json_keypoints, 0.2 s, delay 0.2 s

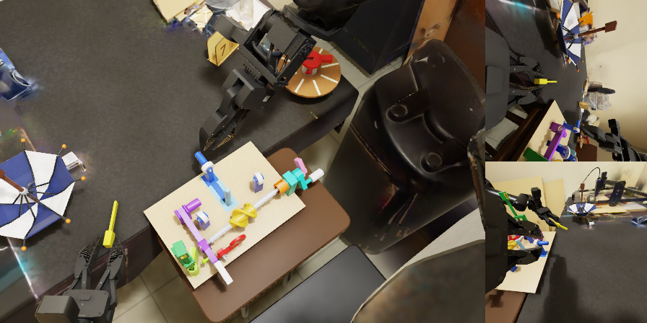R 461 31 105, -4 71 -70, 2 -70 -71, 22. L 440 294 13, 76 -56 -33, -59 -81 -1, 26. Camera 134 182 787, 35 -24 -91, -58 -82 0
{"right": {"points": [466.4, -54.2, 189.5, 460.8, 45.6, 119.9, 461.6, 16.1, 90.2]}, "left": {"points": [348.5, 360.7, 53.4, 426.1, 275.4, 13.1, 453.4, 312.5, 13.4]}}

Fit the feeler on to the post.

{"right": {"points": [466.2, -54.3, 189.3, 460.7, 45.6, 119.7, 461.5, 16.0, 89.9]}, "left": {"points": [348.2, 360.2, 59.4, 433.5, 285.4, 19.2, 445.4, 301.5, 19.3]}}
